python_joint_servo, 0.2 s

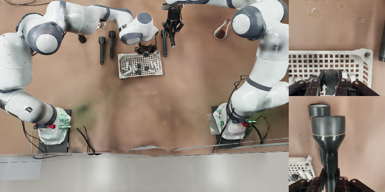R joints 10 37 21 -90 0 105 27, 499 -204 122, -42 1 -91, 3 -100 -3, 22. L joints -28 43 -33 -96 32 132 -78, 391 -37 74, 4 -3 -100, 7 -100 3, 28. Camera -232 -19 1112, 31 0 -95, -3 -100 -1
right.servo_j([0.181, 0.652, 0.364, -1.572, 0.005, 1.825, 0.465])
right.gripper.move(0.022)
left.servo_j([-0.496, 0.749, -0.572, -1.674, 0.556, 2.304, -1.367])
left.gripper.move(0.028)

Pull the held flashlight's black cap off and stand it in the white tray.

right.servo_j([0.195, 0.650, 0.354, -1.572, -0.033, 1.822, 0.458])
right.gripper.move(0.000)
left.servo_j([-0.491, 0.746, -0.590, -1.675, 0.527, 2.259, -1.358])
left.gripper.move(0.000)
